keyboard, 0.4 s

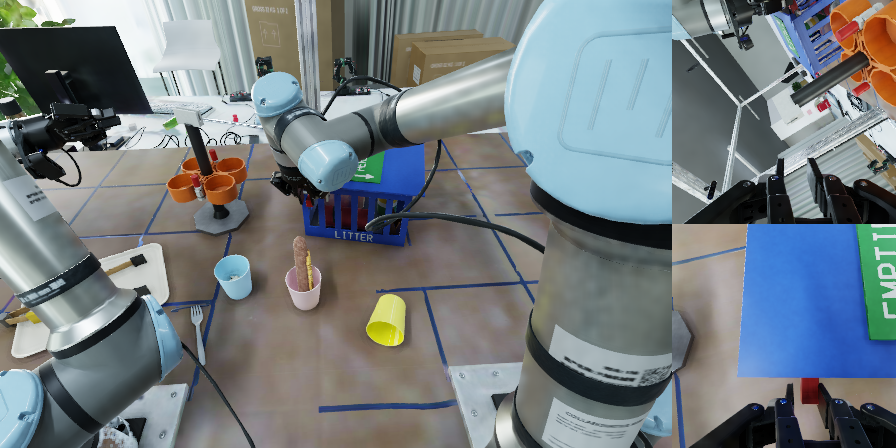R -75 488 606, 6 94 33, 98 0 -18, 26. L -502 324 701, 91 -3 42, -21 84 51, 22. Camera 651, -1 68 73, 100 2 0

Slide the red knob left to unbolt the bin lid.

R> a4 x1 L> x1
